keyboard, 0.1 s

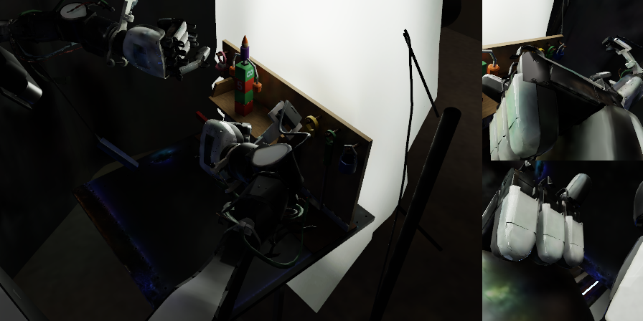R 24 562 623, 27 91 32, 76 0 -65, 43, tips 36 105 66, 38 36 73, 24 73 2, 39 70 -12, 51 69 -27. L -89 445 840, 74 37 56, 61 -3 -79, 32, tips 11 -104 87, 10 -46 88, 14 -77 23, 30 -77 13, 48 -76 3. Camera 775, 0 67 75, 100 0 0

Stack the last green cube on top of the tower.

esc
